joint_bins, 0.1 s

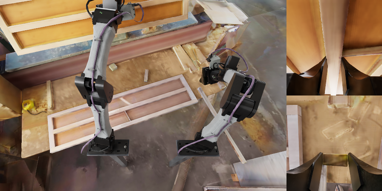R joints -23 103 60 -14 -31 -32, 399 -321 63, 64 29 -71, 35 -93 -6, 47. L joints -10 112 134 -51 -26 77, 517 248 411, 84 30 -44, -42 -13 -90, 24. Camera -157 48 856, 48 0 -88, 1 -100 0

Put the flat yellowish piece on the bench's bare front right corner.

121 125 123 128 126 125 8 128 128 128 128 128 128 0
